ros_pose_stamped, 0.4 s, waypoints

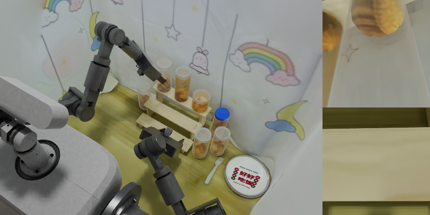R 484 -60 58, 70 -3 -71, -4 -100 0, 94. L 614 95 270, 42 -24 -87, 49 87 0, 83. Camera -69 -349 1176, 49 31 -82, 52 -85 -1
right_pose: {position: {x: 0.4838, y: -0.0598, z: 0.0584}, orientation: {x: 0.924, y: -0.020, z: 0.381, w: 0.008}}
right_gripper: {position: 0.0940}
left_pose: {position: {x: 0.6136, y: 0.0946, z: 0.2703}, orientation: {x: 0.248, y: 0.936, z: -0.064, w: 0.243}}
left_gripper: {position: 0.0827}

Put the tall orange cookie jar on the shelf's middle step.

right_pose: {position: {x: 0.4856, y: -0.0594, z: 0.0613}, orientation: {x: 0.925, y: -0.022, z: 0.378, w: 0.011}}
left_pose: {position: {x: 0.5837, y: 0.1403, z: 0.2611}, orientation: {x: 0.344, y: 0.903, z: -0.092, w: 0.240}}
left_gripper: {position: 0.0831}
